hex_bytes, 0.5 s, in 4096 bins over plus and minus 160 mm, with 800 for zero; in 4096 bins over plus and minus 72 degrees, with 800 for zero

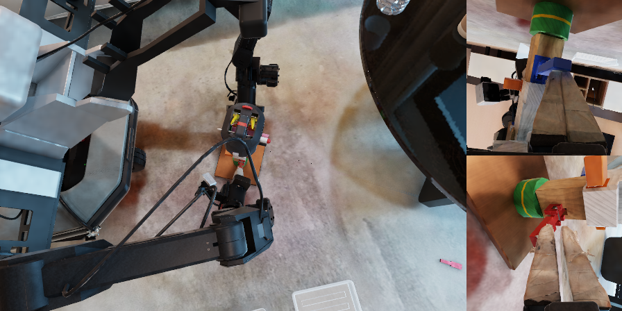R 16 898 264, 11 48 87, 38 -83 41, 3. L 37 894 391, -2 55 -84, 98 17 9, 3. Camera 987, 0 94 33, 100 0 0

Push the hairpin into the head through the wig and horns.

7E178B84E800800800F927F280C808800800800FBB
